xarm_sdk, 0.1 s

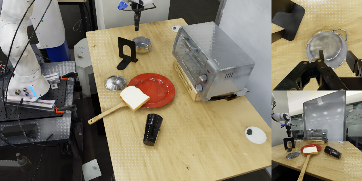R 586 295 159, -5 0 -100, 19 98 0, 45. Camera 420 -932 902, 9 68 -73, 99 -13 -1
arm.set_servo_cartesian([586.5, 295.4, 159.2, -179.8, -2.6, 168.8])
arm.set_gripper_position(437)

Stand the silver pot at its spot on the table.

arm.set_servo_cartesian([609.6, 314.7, 141.2, -179.3, -1.0, 166.9])
arm.set_gripper_position(439)
